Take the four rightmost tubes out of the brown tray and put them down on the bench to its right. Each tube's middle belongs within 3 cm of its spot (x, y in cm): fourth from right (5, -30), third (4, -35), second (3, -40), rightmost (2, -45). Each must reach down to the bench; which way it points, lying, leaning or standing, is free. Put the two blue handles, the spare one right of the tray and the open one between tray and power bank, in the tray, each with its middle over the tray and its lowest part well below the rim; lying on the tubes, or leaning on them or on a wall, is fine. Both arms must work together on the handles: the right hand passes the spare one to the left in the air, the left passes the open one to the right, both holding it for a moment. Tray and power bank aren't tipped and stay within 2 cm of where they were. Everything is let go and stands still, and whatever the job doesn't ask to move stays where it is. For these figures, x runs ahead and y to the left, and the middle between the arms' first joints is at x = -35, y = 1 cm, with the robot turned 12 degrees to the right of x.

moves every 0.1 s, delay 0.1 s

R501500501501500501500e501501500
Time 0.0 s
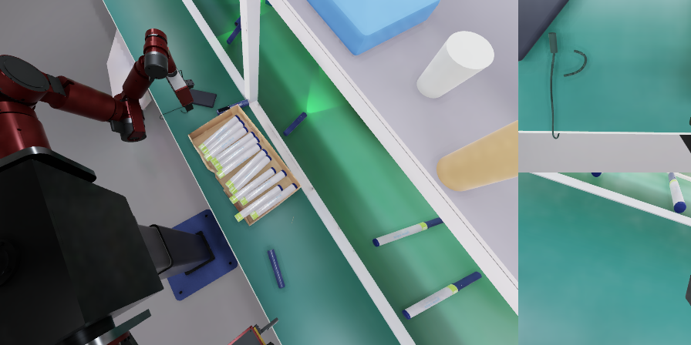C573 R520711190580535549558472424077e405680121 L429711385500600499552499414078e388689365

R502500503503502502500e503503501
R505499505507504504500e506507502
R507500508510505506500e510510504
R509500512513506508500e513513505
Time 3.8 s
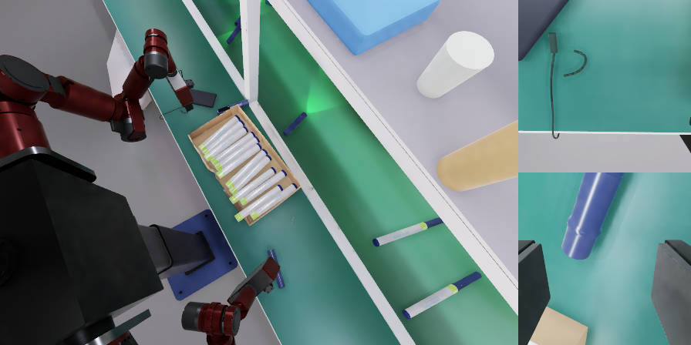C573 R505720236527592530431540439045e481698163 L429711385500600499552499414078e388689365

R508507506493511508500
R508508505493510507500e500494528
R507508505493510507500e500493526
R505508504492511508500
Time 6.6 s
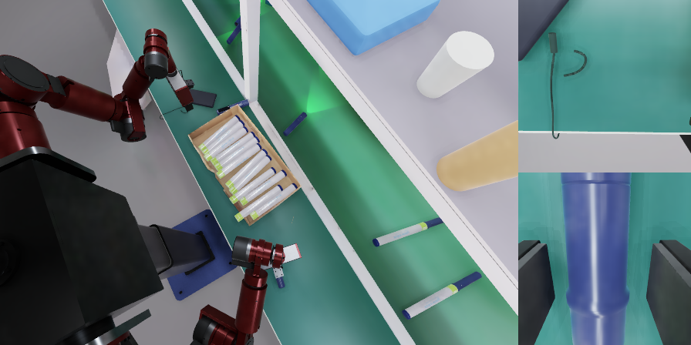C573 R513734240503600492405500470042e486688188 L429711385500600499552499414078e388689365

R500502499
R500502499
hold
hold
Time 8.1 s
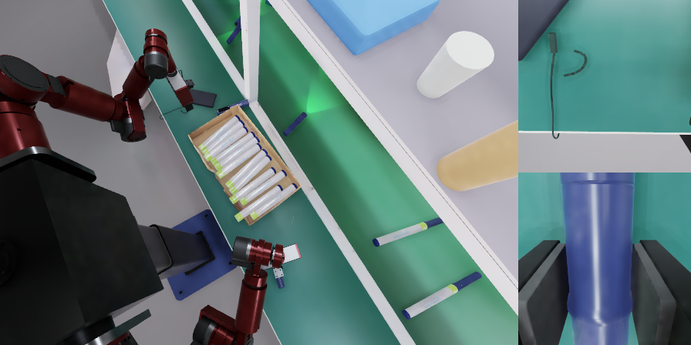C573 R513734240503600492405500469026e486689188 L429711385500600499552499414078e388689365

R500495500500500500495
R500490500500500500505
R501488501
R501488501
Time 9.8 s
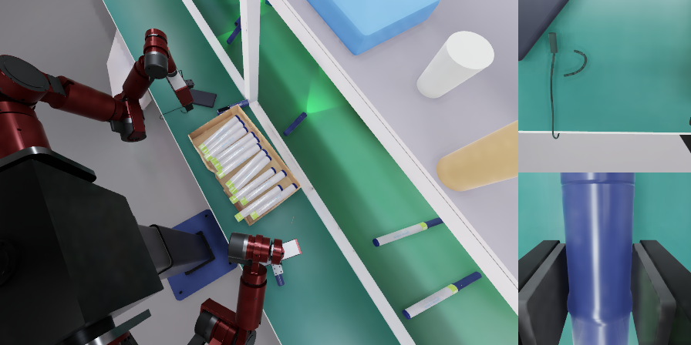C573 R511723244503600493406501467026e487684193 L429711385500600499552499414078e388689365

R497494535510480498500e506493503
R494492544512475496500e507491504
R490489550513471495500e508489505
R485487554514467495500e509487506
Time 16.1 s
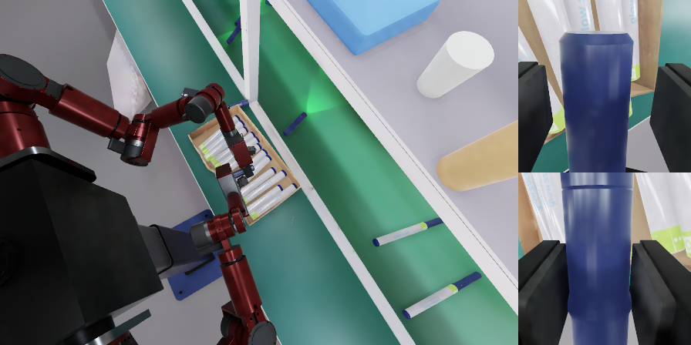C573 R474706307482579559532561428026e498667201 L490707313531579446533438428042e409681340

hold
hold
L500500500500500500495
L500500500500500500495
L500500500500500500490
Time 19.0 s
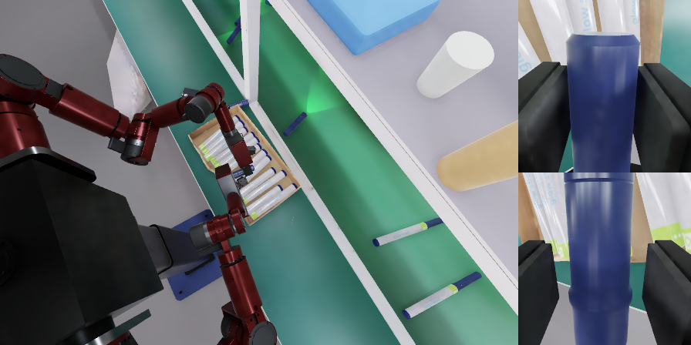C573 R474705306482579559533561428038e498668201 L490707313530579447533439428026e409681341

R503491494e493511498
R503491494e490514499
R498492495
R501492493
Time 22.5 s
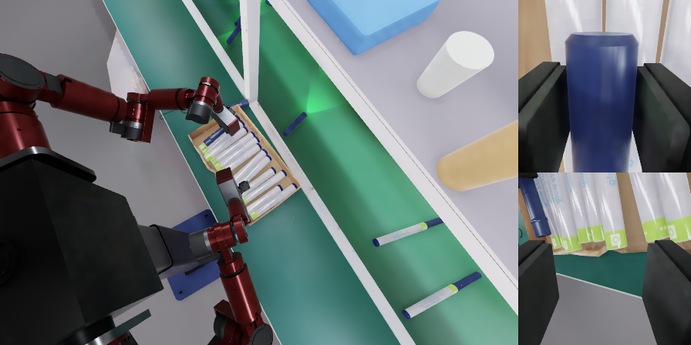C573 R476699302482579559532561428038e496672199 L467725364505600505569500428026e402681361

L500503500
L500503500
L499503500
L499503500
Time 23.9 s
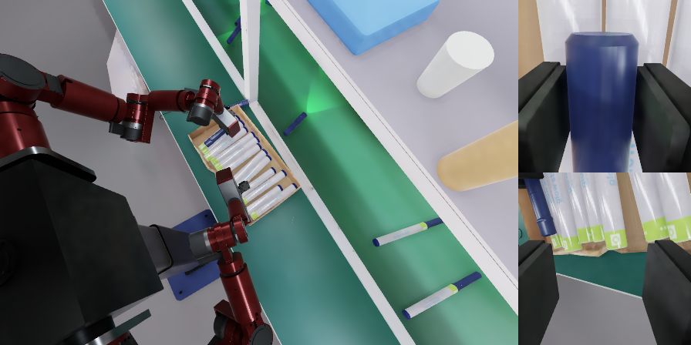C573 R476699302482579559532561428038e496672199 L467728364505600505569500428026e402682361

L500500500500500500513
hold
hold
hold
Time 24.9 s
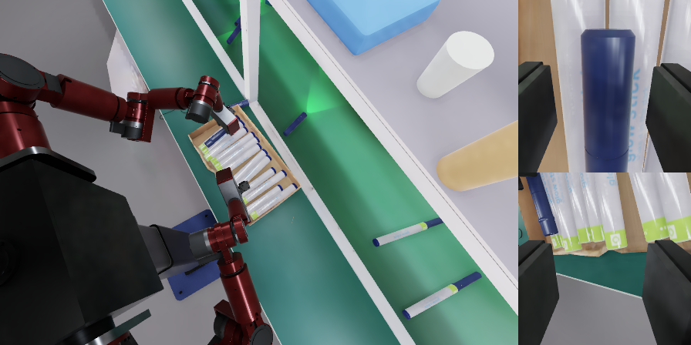C573 R476699302482579559532561428038e496672199 L467724364504600505569501427039e403681362

L500486502
L499486504
L499487506
L500492504
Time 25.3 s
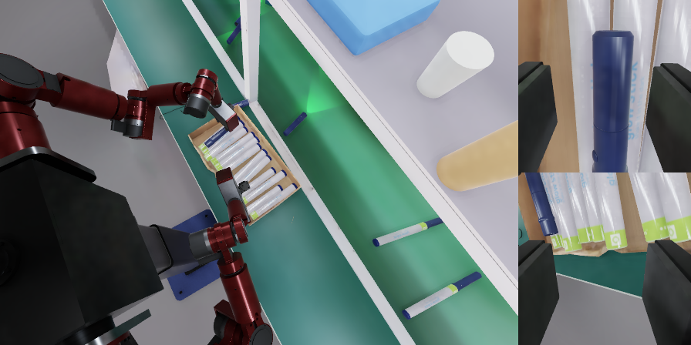C573 R476699302482579559532561428038e496672199 L467718365504600505569501428039e404679362

L501498501
hold
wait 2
R497512494495498498500e499498503
R493538478482493492500e496492512
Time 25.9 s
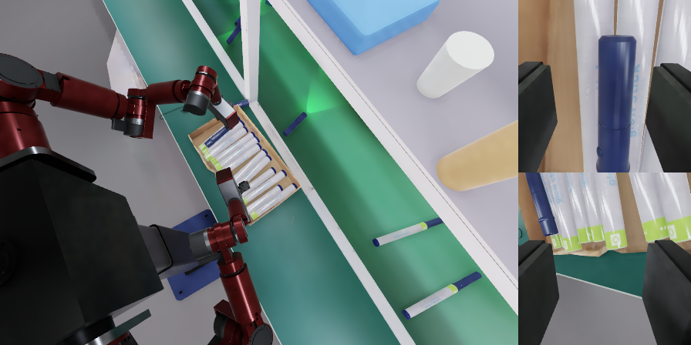C573 R475700301482580557533560427038e496671200 L467717366505600505569500428039e404678363

R495557459469490486500e492484521
R503555447463489483500e489480526
R510538447466490484500e488481524
R510518464478494489500e491487515
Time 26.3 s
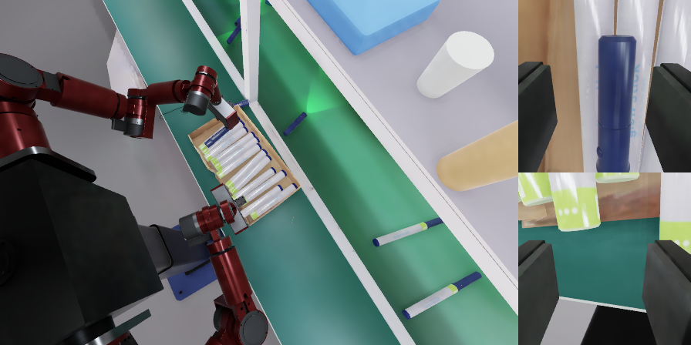C573 R476722282496599514552514416038e493666207 L467717366505600505569500428039e404678363

R505505487492498495500e497495506
hold
hold
hold
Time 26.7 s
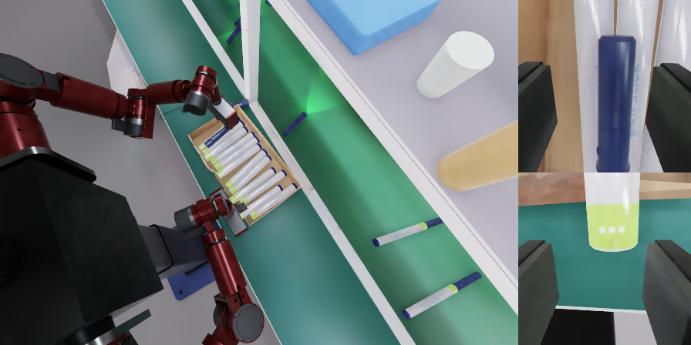C573 R478725276503600501556499417038e491663210 L467717366505600505569500428039e404678363

hold
R501504499
R501507498500499501500
R501507497
R502506498500498500500e491514497
R502506498e489516497
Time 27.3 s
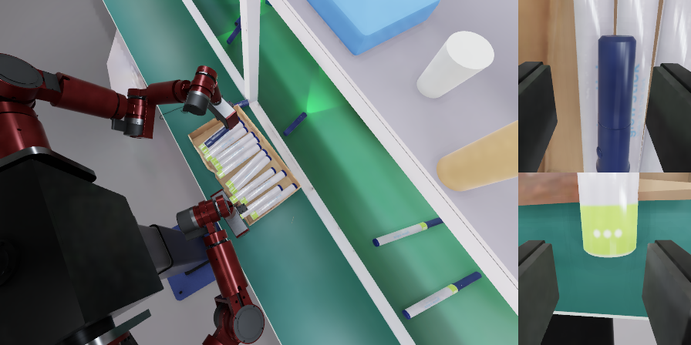C573 R479727275503600501557500418038e491664209 L467717366505600505569500428039e404678363

R497507498
R500505499
R501505500500499500500
R501505500
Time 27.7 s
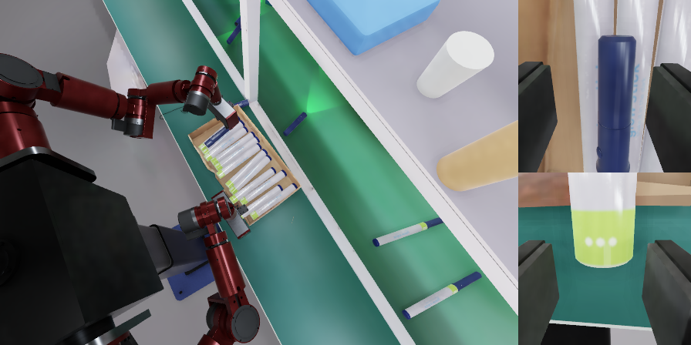C573 R479729275502600501558500419038e488669208 L467717366505600505569500428039e404678363

R501504500e492508499
R501503500e491509500
R498504500
R500503500
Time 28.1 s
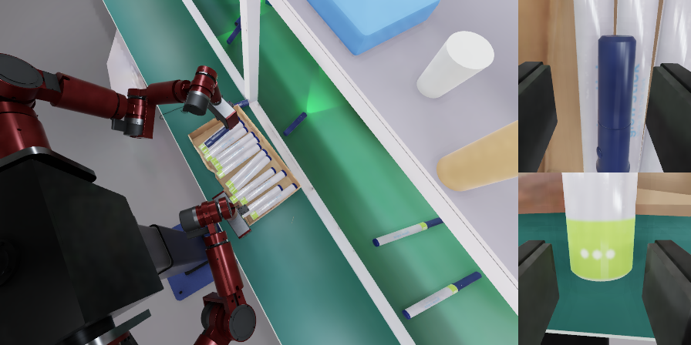C573 R479731275502600501558500419038e486671208 L467717366505600505569500428039e404678363

R501502500
R501502500
R501502500
R501503500e494505500
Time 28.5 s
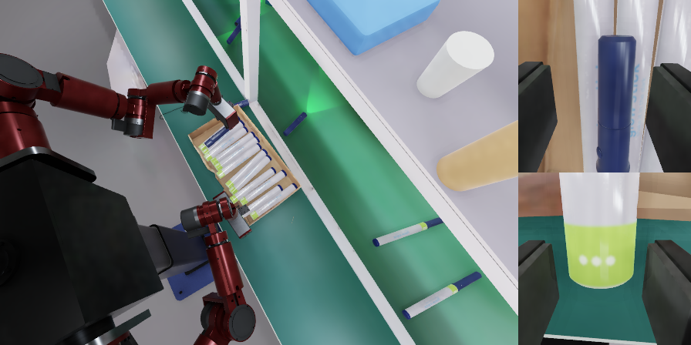C573 R480731275502600502558500419038e485671208 L467717366505600505569500428039e404678363

R501503501e493505501
R498503501
R500502500
R501502500
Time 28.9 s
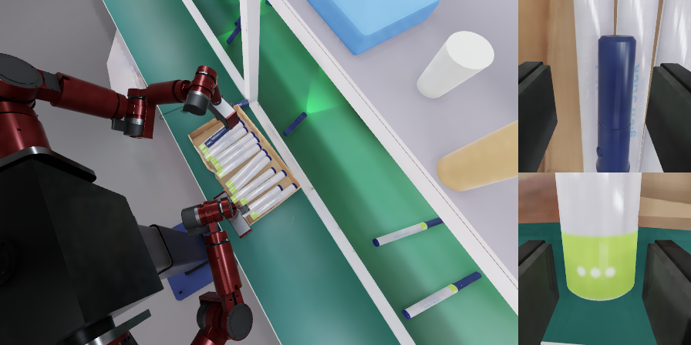C573 R480732275502600501558500419038e484672208 L467717366505600505569500428039e404678363

R501502501
R501502501
hold
hold
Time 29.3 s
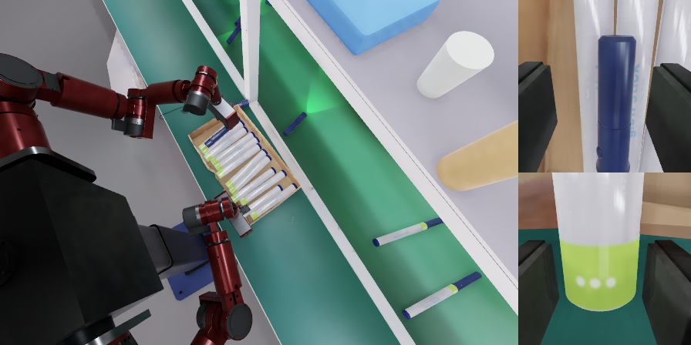C573 R480733276502600501558500419038e484672208 L467717366505600505569500428039e404678363

hold
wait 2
R500501500500500500491
R500501500500500500491
R500500500500500500483
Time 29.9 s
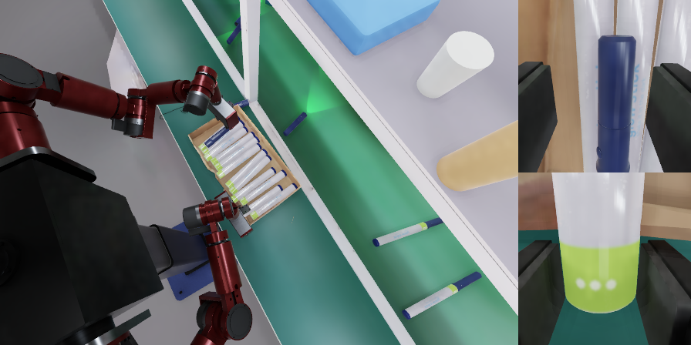C573 R480733276502600501558500419031e484672208 L467717366505600505569500428039e404678363

R500500500500500500483
R500500500500500500484
R500500500500500500484
R500500500500500500491
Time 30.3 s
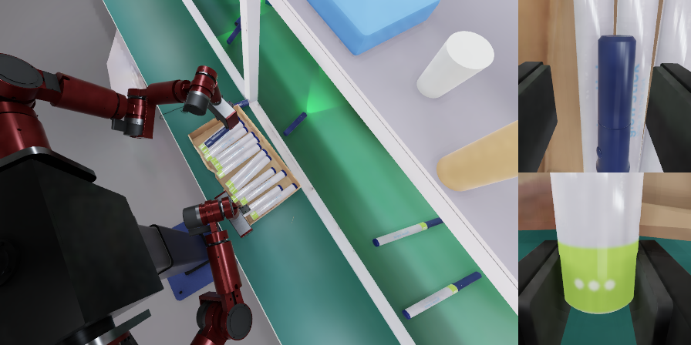C573 R480733276502600501558500419024e484672208 L467717366505600505569500428039e404678363

R500500500500500500491
R500495500500500500491
R500489500
R500487500
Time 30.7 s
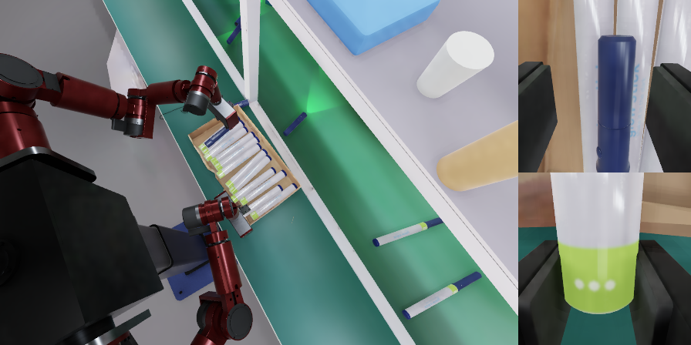C573 R480732276502600501558500419024e484672208 L467717366505600505569500428039e404678363

R501487500
R502487499
R502487498
R503488497
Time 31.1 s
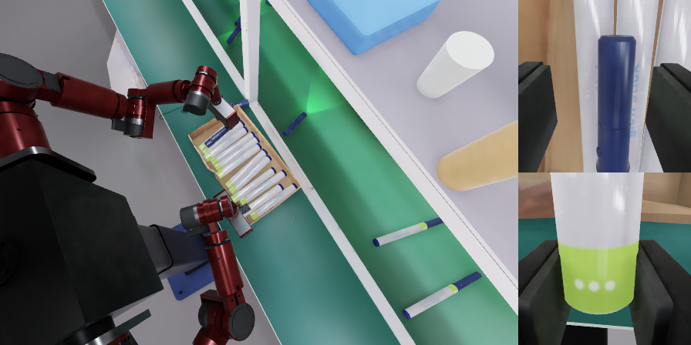C573 R481727275502600501559500419024e485670209 L467717366505600505569500428039e404678363

R504489495e500503498
R505490494e499504497
R502491494
R504490494
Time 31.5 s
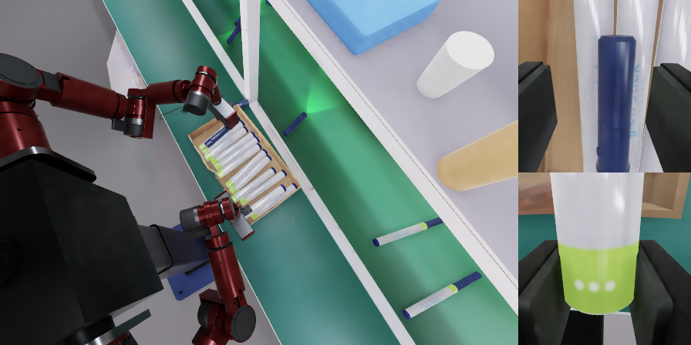C573 R482722273502600501559500419024e486671208 L467717366505600505569500428039e404678363

R505490494
R505490494
R505490494
R505490493e499504498
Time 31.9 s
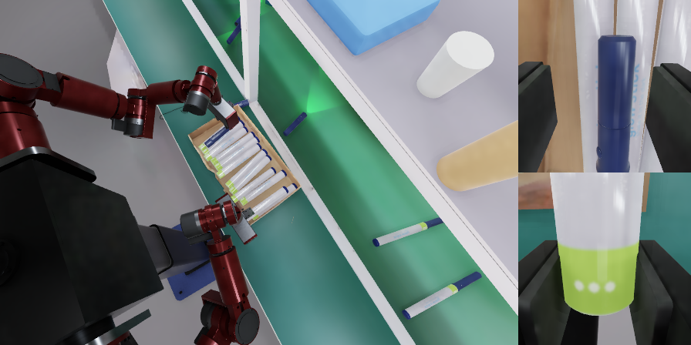C573 R484718270502600501559500419024e488671207 L467717366505600505569500428039e404678363

R505490493e498504499
R500495497
hold
hold
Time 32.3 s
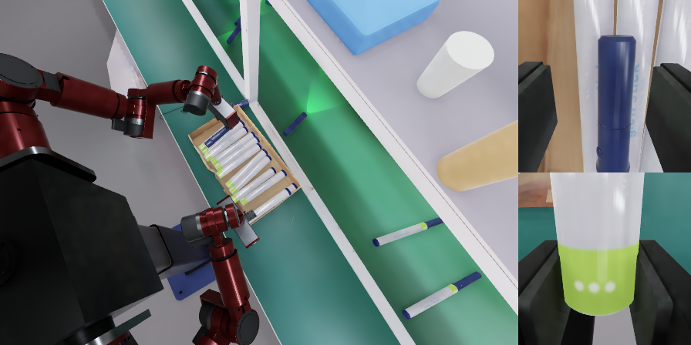C573 R485715268502600501558500419024e488672206 L467717366505600505569500428039e404678363

hold
R508503493501500501490e503506493
R527510472502500503490e509521473
R549520443503502503490e511538448
R563527414502505501490e508546429
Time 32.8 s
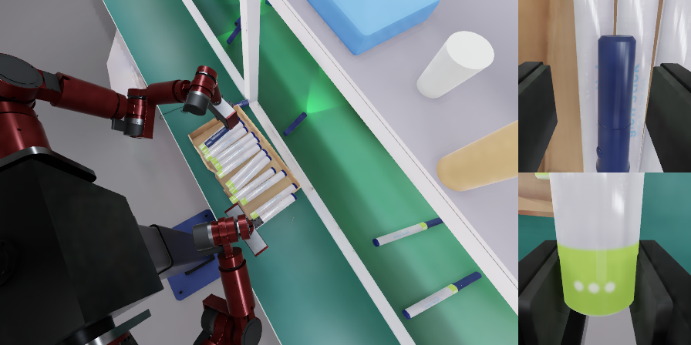C573 R494717260500600504559503419024e490677198 L467717366505600505569500428039e404678363

R564527395500508498490e501542420
R552520397498509496490e495531428
R531512427497506497490e494518452
R511505469498503499490e497506480
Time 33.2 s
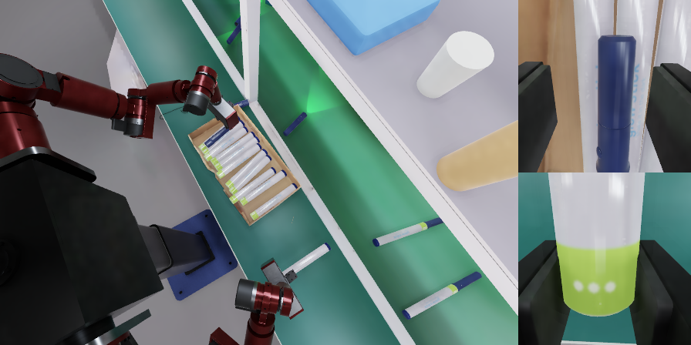C573 R518725222504600504552501414024e491692171 L467717366505600505569500428039e404678363

R502501494
hold
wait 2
R499504500
R499507499
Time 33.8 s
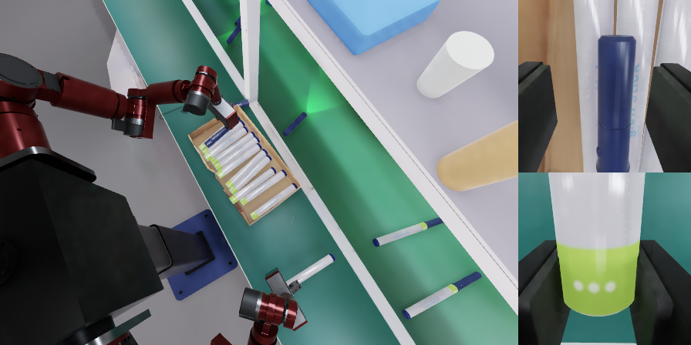C573 R519726218505600503550500414024e491693166 L467717366505600505569500428039e404678363

R499507499
R499507499
R500507499
R500506499
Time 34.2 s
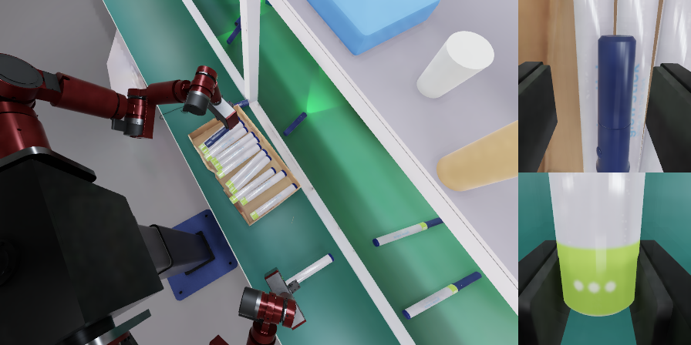C573 R519729218505600503550500413024e490694165 L467717366505600505569500428039e404678363

R499505500
R499504500
R500504499
R500504499
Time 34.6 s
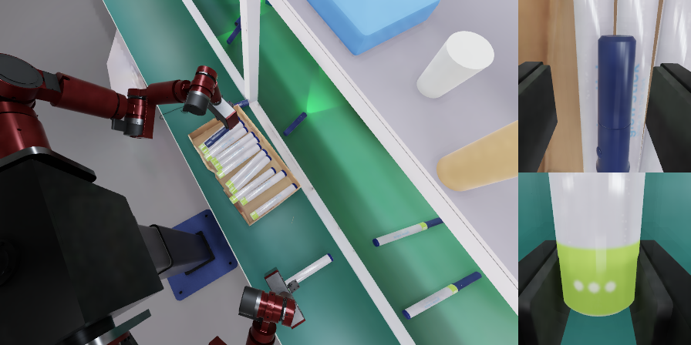C573 R519731218505600503550500413024e489695164 L467717366505600505569500428039e404678363

R500504500
R500504500
R500503500
R499502500
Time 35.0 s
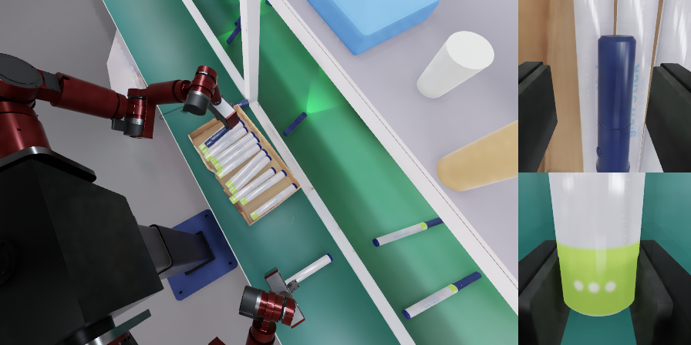C573 R519733218505600503550500413024e489695164 L467717366505600505569500428039e404678363

R499502500
R500502500
R500503499
R500503499
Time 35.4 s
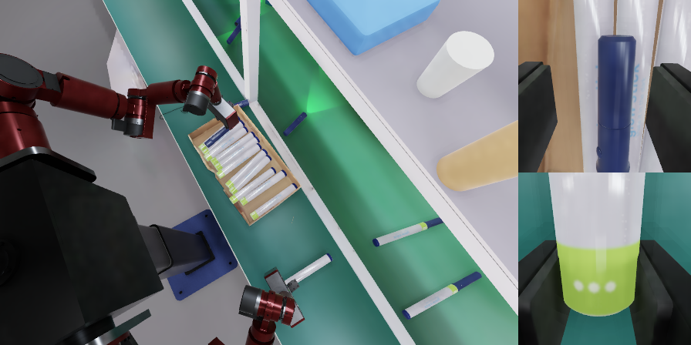C573 R519733218505600503550500413024e488695164 L467717366505600505569500428039e404678363

R500503500
R500502500
R500502500
R500503500
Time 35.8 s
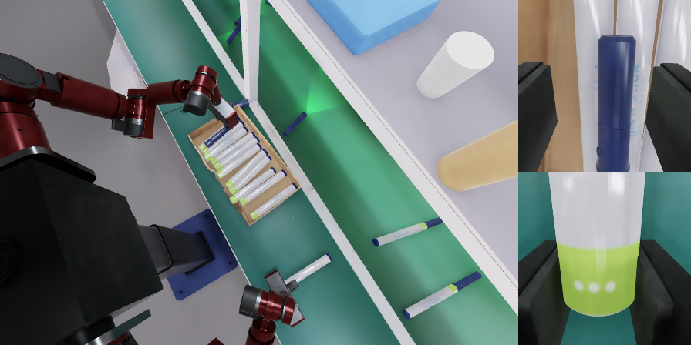C573 R519734218505600503550500413024e488695163 L467717366505600505569500428039e404678363

R499503500
R499502499
hold
hold
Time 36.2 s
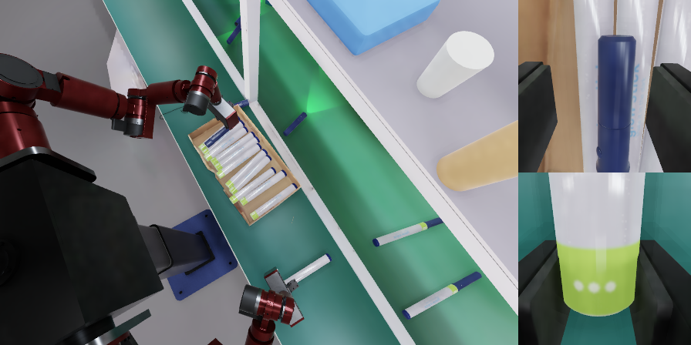C573 R519735217505600503550500413024e488696163 L467717366505600505569500428039e404678363

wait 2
R500500500500500501514
R500500500500500501514
R501500500500500500506
R500500500
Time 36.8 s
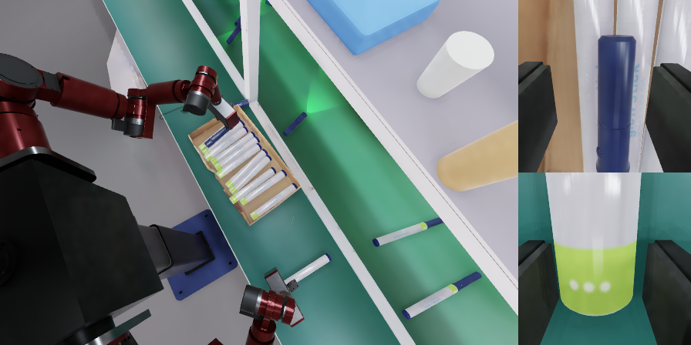C573 R519735217504600503550500413038e488695163 L467717366505600505569500428039e404678363

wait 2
R500495500
R500490500
R501488501
R501487502
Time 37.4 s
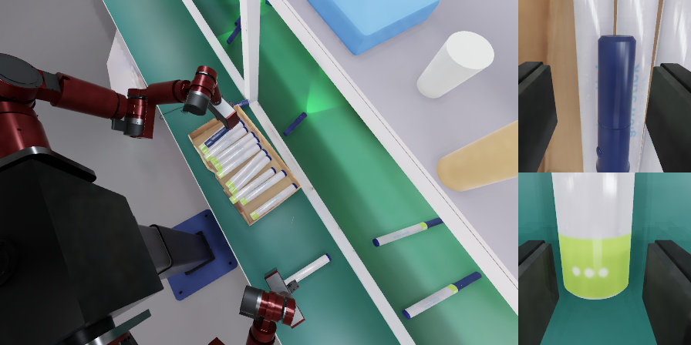C573 R519733217504600502550500414038e489695164 L467717366505600505569500428039e404678363

R500487503
R499488503
R498489504
R498489505
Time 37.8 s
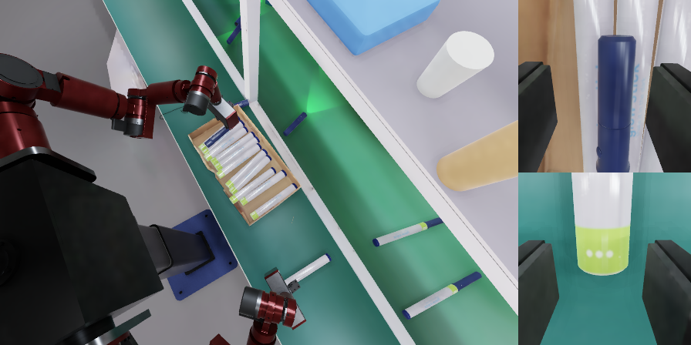C573 R519728218504600502550500414038e490694166 L467717366505600505569500428039e404678363

R497489506
R497490507
R497491508
R496490508
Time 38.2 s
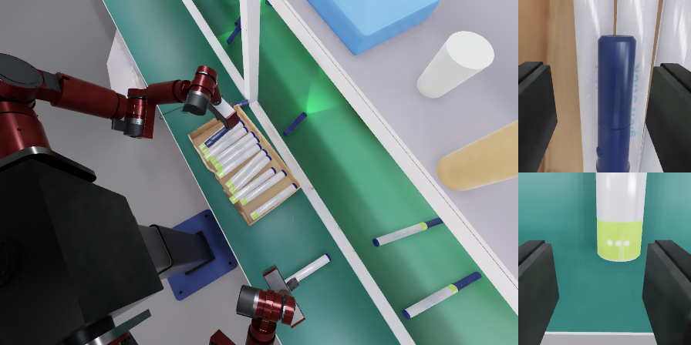C573 R517724220504600502550500414038e491693170 L467717366505600505569500428039e404678363

R498494504
R500498502
hold
hold
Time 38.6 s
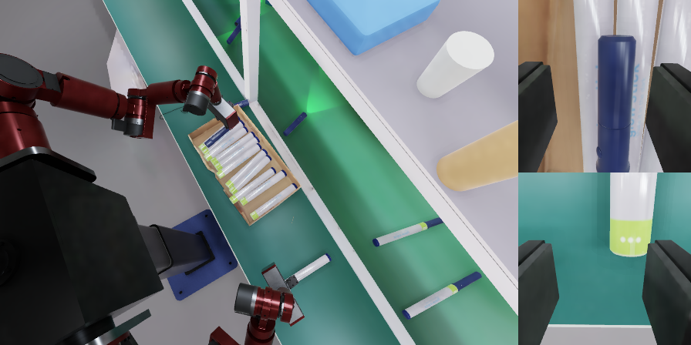C573 R517722222504600502550500414038e491691173 L467717366505600505569500428039e404678363

R497500508500499500500e501498504
R489500529501496502500e502494516
R477499554502492503500e504487531
R464497573502489503500e504479543
R454496581502489503500e502471551
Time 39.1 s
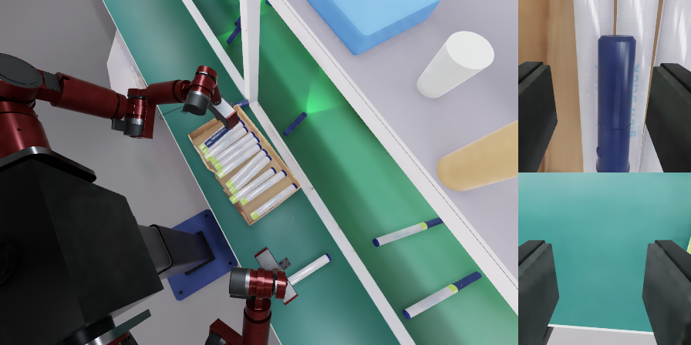C573 R509722238500600505557504418038e492687181 L467717366505600505569500428039e404678363

R448495581500490502500e498464556
R447494574499493500500e492459557
R451494565499497497500e486457553
R459494555499500495500e481457547
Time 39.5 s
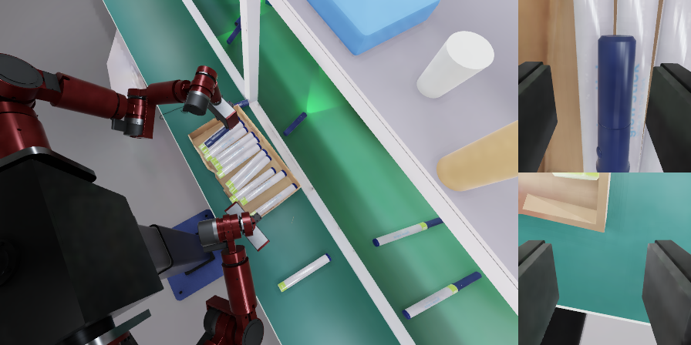C573 R486721270497600505566505425038e490673203 L467717366505600505569500428039e404678363

R470494545499502494500e478460540
R479494536501504493500e479466531
R488494526502504494500e483475521
R495495515501502496500e488485512
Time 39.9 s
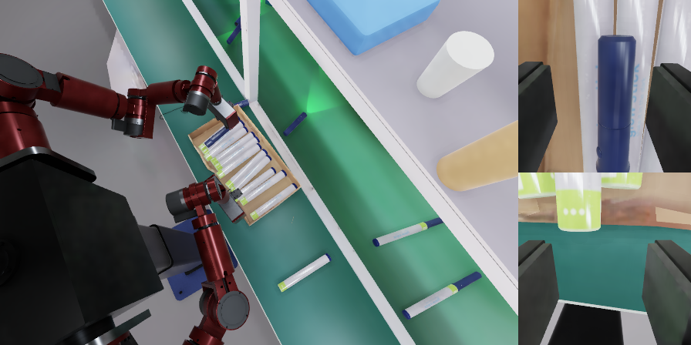C573 R474719288505600505562501422038e482658218 L467717366505600505569500428039e404678363

R498497506e494494505
hold
hold
hold
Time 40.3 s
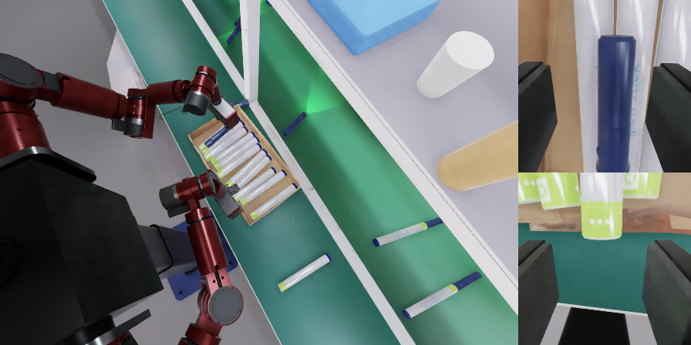C573 R473718290507600505562500421038e479655221 L467717366505600505569500428039e404678363

hold
R500506500
R500512500
R500509500
R500507500
R500509500e492511499
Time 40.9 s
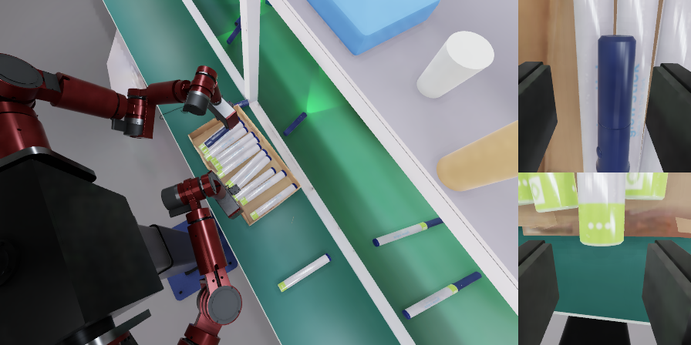C573 R473722290507600505561500421038e478656220 L467717366505600505569500428039e404678363

R500509499e491512498
R496509499
R499508500
R500508500
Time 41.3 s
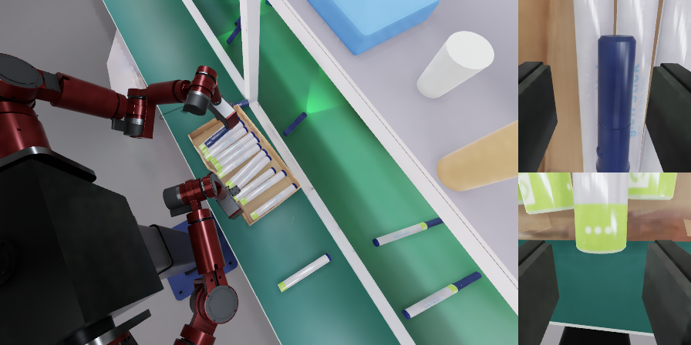C573 R473725290507600505561500421038e476660220 L467717366505600505569500428039e404678363

R500507500
R500506500
R500505500
R501505500
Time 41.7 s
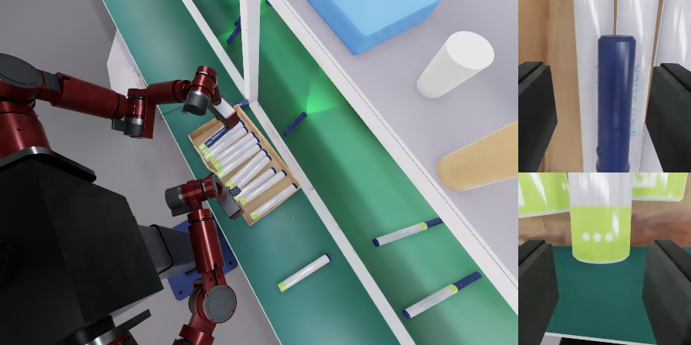C573 R474728291507600505561500421038e475660220 L467717366505600505569500428039e404678363

R501505501
R500504501
R500503500
R500503500
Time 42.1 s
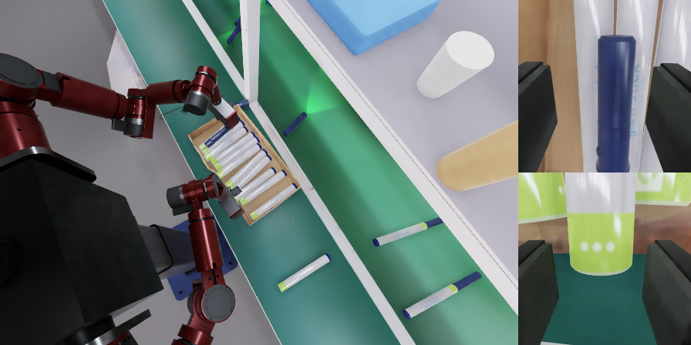C573 R474729291507600505561500421038e474661220 L467717366505600505569500428039e404678363

R501503500
R501502500
R501502501
R500502501e495504500
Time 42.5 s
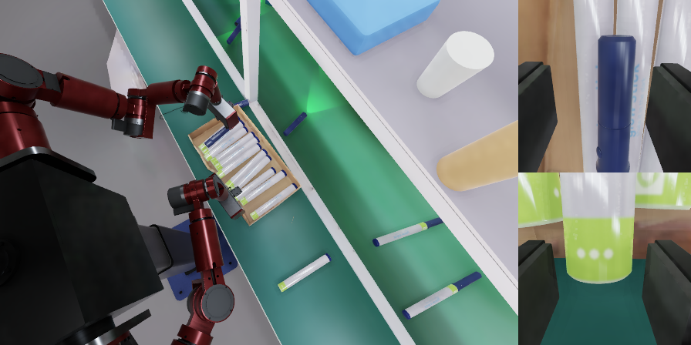C573 R474730291507600505561500421038e474661220 L467717366505600505569500428039e404678363

R500502500e495504500
R499503500
R501503501
R500502501
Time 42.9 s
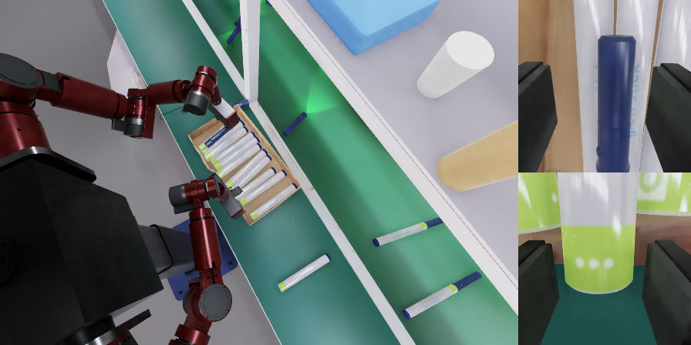C573 R475731291507600505561500421038e472662220 L467717366505600505569500428039e404678363

R500502500
R501502500
R501502501
R500502501
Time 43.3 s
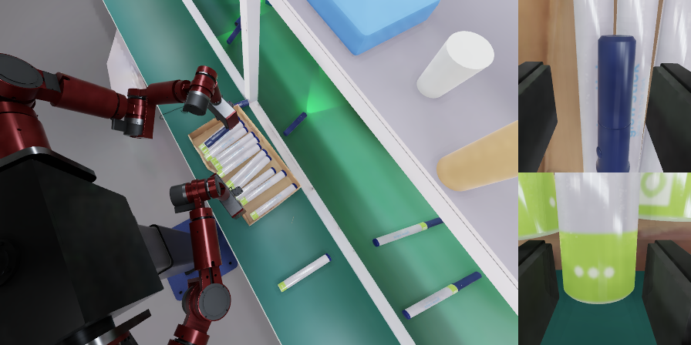C573 R475732292507600505561500421038e471662221 L467717366505600505569500428039e404678363

hold
hold
hold
hold
R500500500500500500491
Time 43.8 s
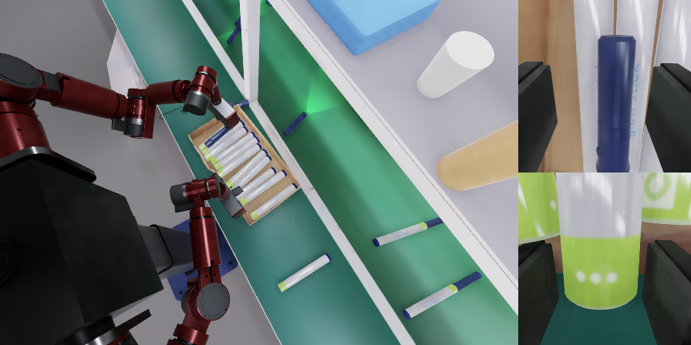C573 R475732292507600505561500421038e471661221 L467717366505600505569500428039e404678363

R500500500500500500491
R500500500500500500483
R500500500500500500483
R500500500500500500484
